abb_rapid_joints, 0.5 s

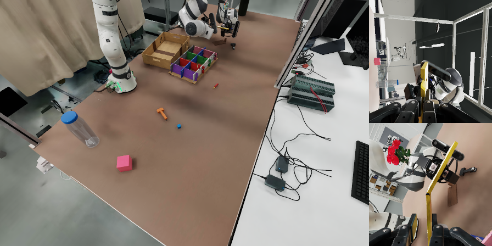R joints 48 14 -2 -122 108 136 -74, 376 63 267, -5 93 -37, 51 -30 -81, 28. L joints 11 38 -25 -128 -102 86 77, 455 139 251, 3 -93 38, -1 38 93, 6. Camera 852 -1152 858, -30 50 -81, 88 48 -2
T_ROB_R: MoveAbsJ [48.3,13.5,-1.7,-122.3,107.6,135.6,-73.9], vmax, fine, tool0;
T_ROB_R: g_MoveTo 27.9;
T_ROB_L: MoveAbsJ [10.9,38.3,-25.4,-128.4,-101.6,85.9,76.5], vmax, fine, tool0;
T_ROB_L: g_MoveTo 6.5;

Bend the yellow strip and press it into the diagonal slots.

T_ROB_R: MoveAbsJ [50.2,18.7,-0.9,-116.6,109.3,139.0,-74.0], vmax, fine, tool0;
T_ROB_R: g_MoveTo 28.4;
T_ROB_L: g_MoveTo 0.5;
